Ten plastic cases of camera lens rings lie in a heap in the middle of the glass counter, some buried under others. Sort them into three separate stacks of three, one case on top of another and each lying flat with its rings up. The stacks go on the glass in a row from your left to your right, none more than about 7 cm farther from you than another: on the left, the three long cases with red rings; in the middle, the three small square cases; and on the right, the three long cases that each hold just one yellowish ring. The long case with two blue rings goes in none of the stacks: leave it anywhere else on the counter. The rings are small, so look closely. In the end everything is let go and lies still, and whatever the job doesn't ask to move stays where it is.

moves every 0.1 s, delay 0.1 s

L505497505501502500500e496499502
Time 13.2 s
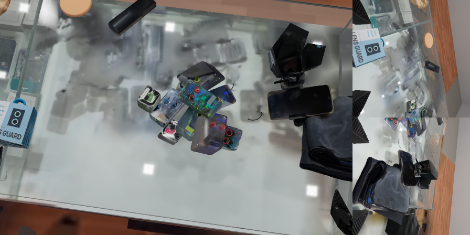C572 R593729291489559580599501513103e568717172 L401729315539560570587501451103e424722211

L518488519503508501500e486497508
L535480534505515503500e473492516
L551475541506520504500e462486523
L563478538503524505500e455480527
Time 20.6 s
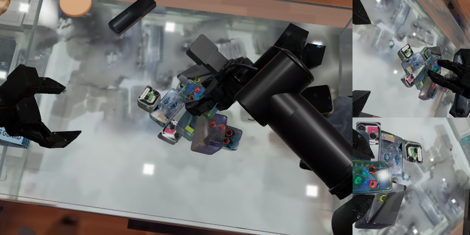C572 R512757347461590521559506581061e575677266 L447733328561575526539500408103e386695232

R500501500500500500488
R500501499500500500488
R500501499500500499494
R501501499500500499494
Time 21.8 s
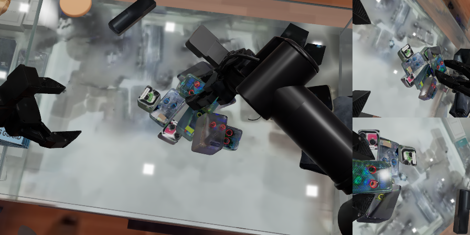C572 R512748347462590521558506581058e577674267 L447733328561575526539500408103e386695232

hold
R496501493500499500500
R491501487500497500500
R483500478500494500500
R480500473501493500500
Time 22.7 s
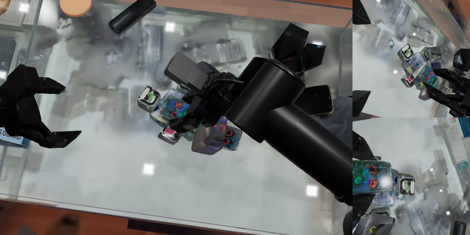C572 R500747332458589517546505588058e580677265 L447733328561575526539500408103e386695232

R485502480500494500500
R485502479500494500500e502497501
R481501474501493500500e501497501
R479500472502491500500
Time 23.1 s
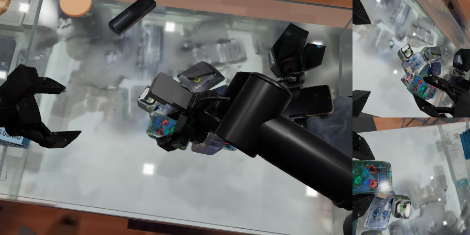C572 R493748322456589514538504592058e580678264 L447733328561575526539500408103e386695232

R486501481501494500500
R486506481501495500500
R481510476501493500500
R477514470500492500500
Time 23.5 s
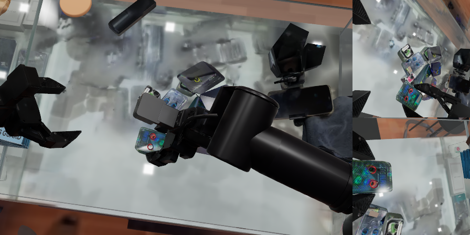C572 R486749314455589511529502596058e579679264 L447733328561575526539500408103e386695232

R486508482500495500500
R488512483500495501500
R485518481501494501500
R482525473500493500500
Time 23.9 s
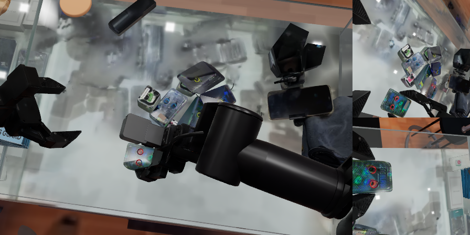C572 R480754306454588509521502598058e577682263 L447733328561575526539500408103e386695232

R487516481500496500500
R489516484500496500500
R489519486500496500500e495503500
R490518485500496500500
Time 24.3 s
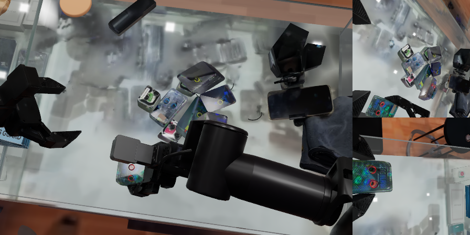C572 R475761298453588506515501599058e575685262 L447733328561575526539500408103e386695232

R496511494
R498507498
R499504499500500500515
R499502500500500500515
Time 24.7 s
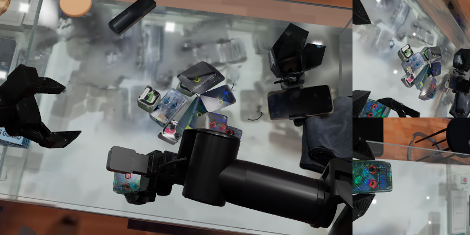C572 R473765296453588505512501599059e574686262 L447733328561575526539500408103e386695232

R499501500500500500512
R499500500500500500505
hold
hold
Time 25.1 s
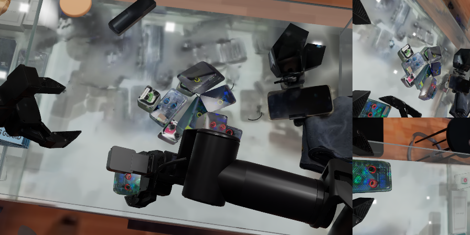C572 R473765296453588505513501599072e574686262 L447733328561575526539500408103e386695232

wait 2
R500492500
R500483500
R499478502501500501530
R500479503501500501530
R501488502500500500523
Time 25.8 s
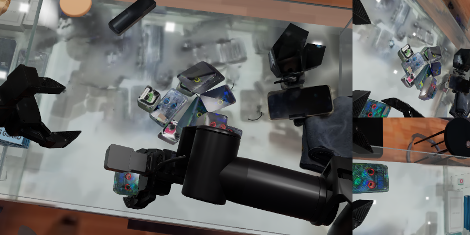C572 R473760295453588504512502599086e574685263 L447733328561575526539500408103e386695232

R500495502500500500510
hold
hold
hold
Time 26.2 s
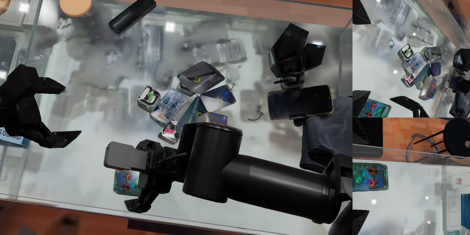C572 R473758296453588504512502599103e575684263 L447733328561575526539500408103e386695232

R499500501e500500500
R499502503500499501500e501498501
R498503507500499503500e503496501
R500506511500499503500e505494502
R503508514500498503500e505492503
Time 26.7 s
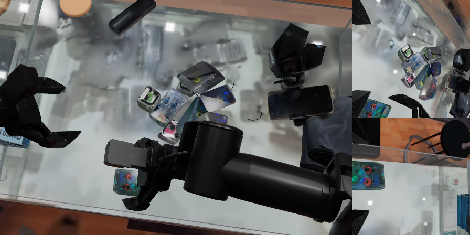C572 R471758297450587503511503599103e575683264 L447733328561575526539500408103e386695232

R505509517500497504500e506490503
R509509521501496504500e507488503
R514509524502496504500e508487504
R518507525503495504500e509486504
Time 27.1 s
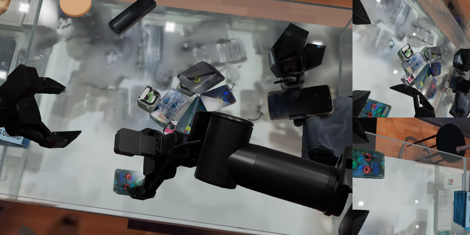C572 R472761304443582500505503600103e577679265 L447733328561575526539500408103e386695232

R524506526503494504500e509485503
R529504527504493503500e509485503
R536503527505492502500e509485503
R539500524505491501500e509484502
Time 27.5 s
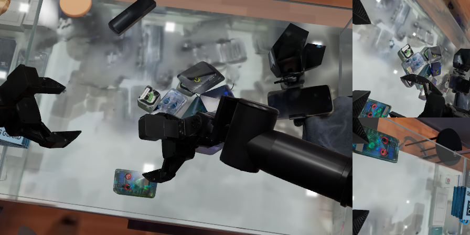C572 R480761313438578497494499600103e580673266 L447733328561575526539500408103e386695232

R544499522505491500500e509484502
R545496520505490499500e509485501
R547495517505490498500e509486501
R545493513505490498500e509487500
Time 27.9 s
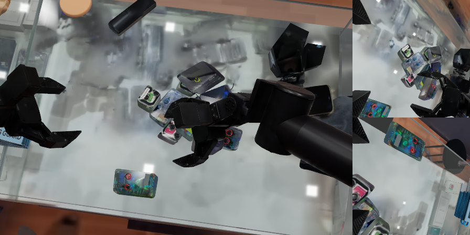C572 R496760320437577493479492597103e583667267 L447733328561575526539500408103e386695232

R544494510505491497500e508488500
R540494508504493497500e507489499
R534494505503494497500e506491499
R526496503503495498500e504494499
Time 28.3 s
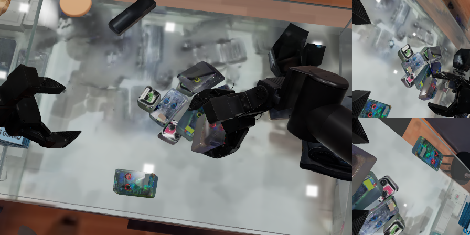C572 R511757323440580490467487593103e586663267 L447733328561575526539500408103e386695232

R515498501502497499500e502496500
R508500500e501499500
R503500500
hold
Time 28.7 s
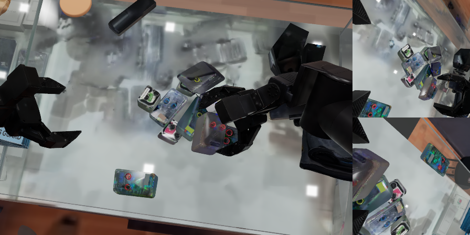C572 R516756324442581489463486592103e587661267 L447733328561575526539500408103e386695232

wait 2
R501506500
R501511500
R500517499
R499520500
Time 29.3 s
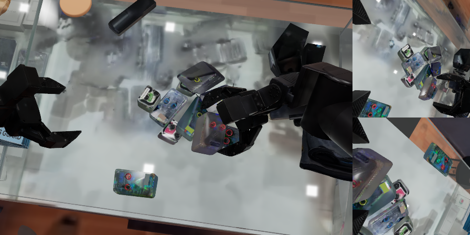C572 R517758325442581490463485592103e586663267 L447733328561575526539500408103e386695232

R499517500
R498512499
R498505499499499500494
R498502499499499500494
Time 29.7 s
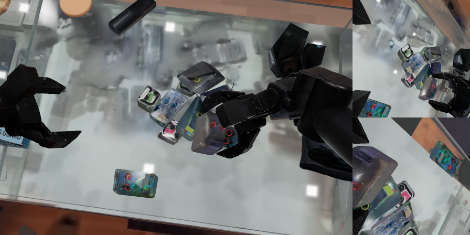C572 R518764325442581489463486592103e583668267 L447733328561575526539500408103e386695232

R498500501500500501488
R498500500500500501488
R499500499500500500488
R499500499500500500494
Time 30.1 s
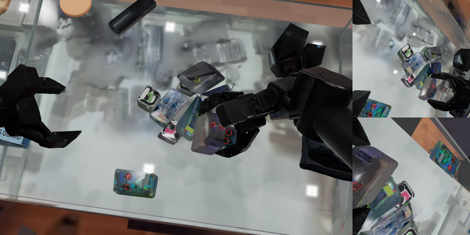C572 R517764325442580489463486592098e582669267 L447733328561575526539500408103e386695232

R499501500500500500494
R500492501500500500494
R500482500500500500504
R500476501
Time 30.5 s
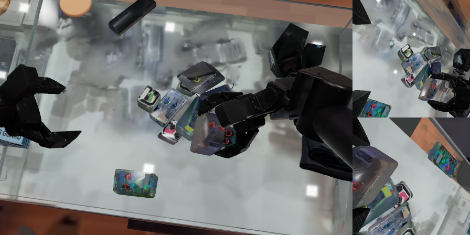C572 R517762324442580488462486592098e583668267 L447733328561575526539500408103e386695232

R501476501
R500486501
R501495501
hold
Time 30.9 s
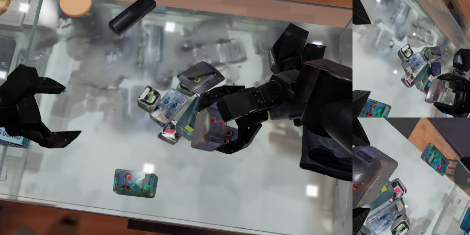C572 R517755325442580489462486592098e587662267 L447733328561575526539500408103e386695232

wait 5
R497500498500503499500
R494500497500505499500
R488499492500510498500
R485499490499515497500
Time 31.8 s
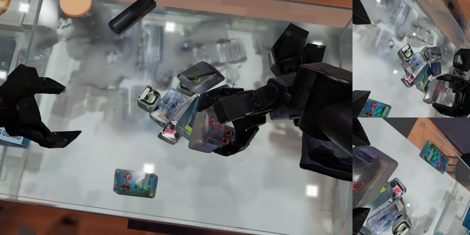C572 R515756324442581493469487594098e589659266 L447733328561575526539500408103e386695232

R481498485499516497500
R480498486499517497500
R480498484498517497500
R479497485499518498500
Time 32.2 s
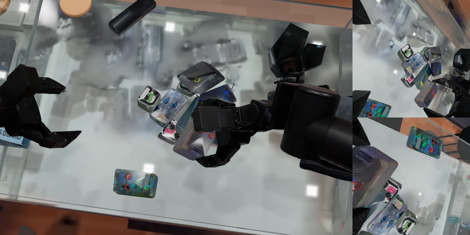C572 R509756319446584506494489599098e592653265 L447733328561575526539500408103e386695232

R478497485499517498500
R479497485498517498500
R477497486498517498500
R476498485497517498500
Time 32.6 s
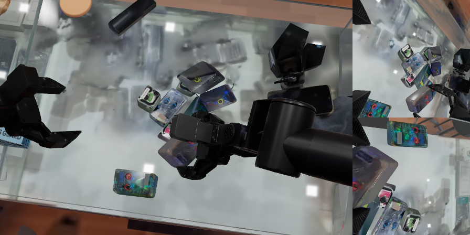C572 R501756314454587520526492596098e590652266 L447733328561575526539500408103e386695232

R476499485497517498500
R476499486498517499500
R476500485497517499500
R477500485497517499500
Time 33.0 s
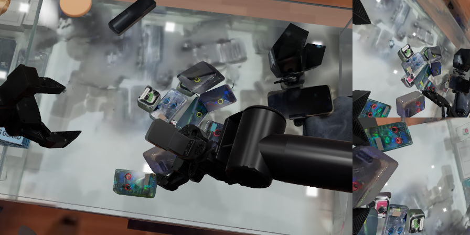C572 R494756309463589527548494587098e585655268 L447733328561575526539500408103e386695232

R477503487497517499500
R477507486497518500500
R477511486497518500500
R477514485496518500500
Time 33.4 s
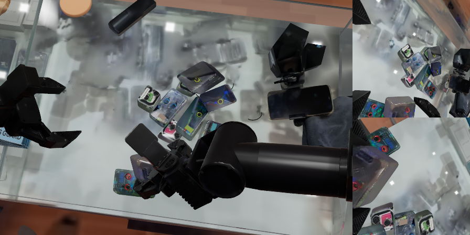C572 R486757304473591532570496571098e578663270 L447733328561575526539500408103e386695232

R477514485496518501500
R477514485496518501500
R482515487497514501500
R485514489497510501500e486527492
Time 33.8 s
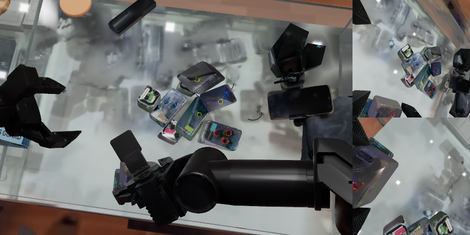C572 R479763299481592534586498551098e570673269 L447733328561575526539500408103e386695232

R492511493498506500500e492521493
R494508496
R497503499500500501514
R498500501500500501505
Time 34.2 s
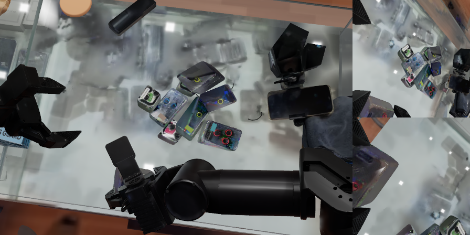C572 R476767297484593533589500545098e567679267 L447733328561575526539500408103e386695232

hold
hold
hold
hold
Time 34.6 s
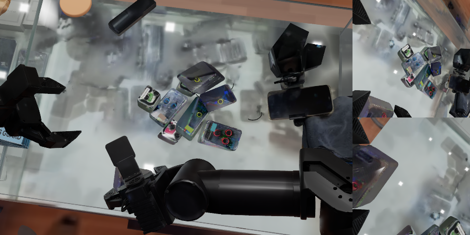C572 R476767297483593533589500545102e567679267 L447733328561575526539500408103e386695232

hold
R500489500
R500477500
R499472502501500500494
R499473502501500500494
R500484501501500500488
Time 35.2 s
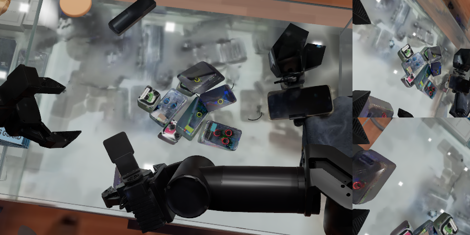C572 R475759297483593533589500545100e568676268 L447733328561575526539500408103e386695232

R500494502501500500488
R501499500500500499488
R501500500500500499488
R500499501500500500489
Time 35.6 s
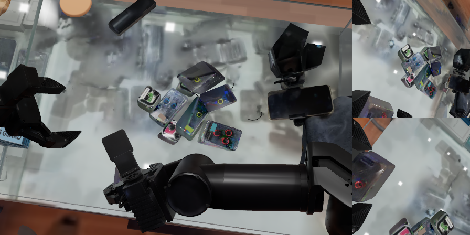C572 R476756297483593533590500545086e569675269 L447733328561575526539500408103e386695232

R500499500500500500493
hold
hold
hold
